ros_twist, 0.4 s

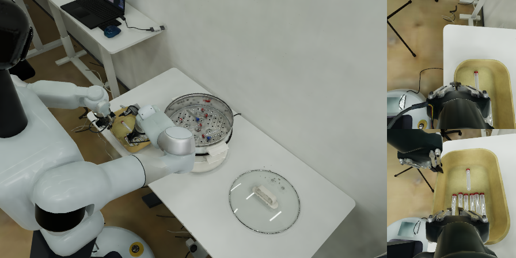R 376 242 19, -14 49 -86, 99 2 -15, 18. L 336 350 47, 15 25 -96, 99 -2 15, 4. Camera 6 -626 1153, 43 49 -76, 75 -67 0

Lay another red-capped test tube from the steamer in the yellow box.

right_twist: {linear: {x: 0.011, y: -0.020, z: 0.091}, angular: {x: 0.02, y: -0.02, z: 0.07}}
right_gripper: {position: 0.016}
left_twist: {linear: {x: 0.000, y: 0.000, z: 0.000}, angular: {x: 0.00, y: 0.00, z: 0.00}}
left_gripper: {position: 0.000}
